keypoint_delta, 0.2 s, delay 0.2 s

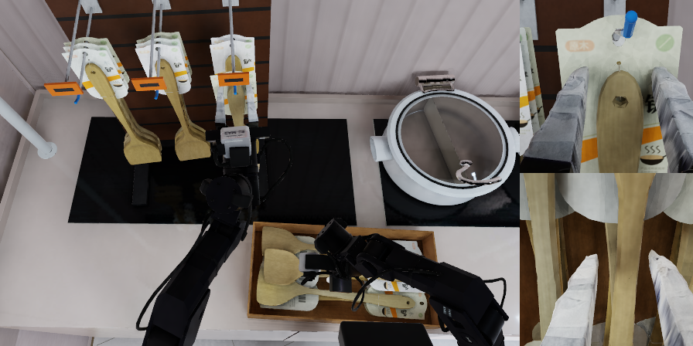R 166 975 184, -22 97 7, 6 -6 100, 36. L -43 547 405, -7 -44 89, 100 -1 8, 41. Camera 1042, 0 91 42, 100 0 0

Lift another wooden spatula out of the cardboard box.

R501501501501497535497501462 L494523574505471485496470482
